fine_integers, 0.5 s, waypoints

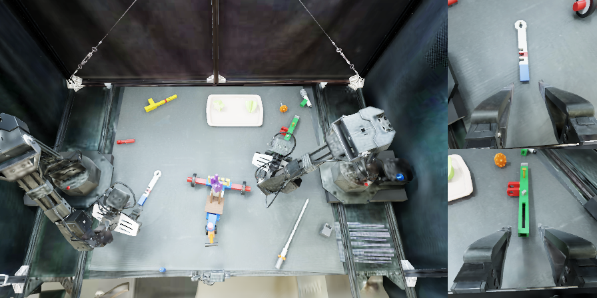R 83 -230 53, 75 -39 -54, -42 -90 6, 35. L -102 273 47, 62 -29 -73, -43 -90 0, 36. Camera -319 -5 974, 41 -2 -91, -2 -100 2
8280,-22959,5288,24998,-5105,13350,3525,-10198,27319,4710,27166,-6107,10700,3579

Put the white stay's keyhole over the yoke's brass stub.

9230,-23328,4723,24827,-5569,12984,3526,-10148,27306,4750,27137,-6062,10753,3508
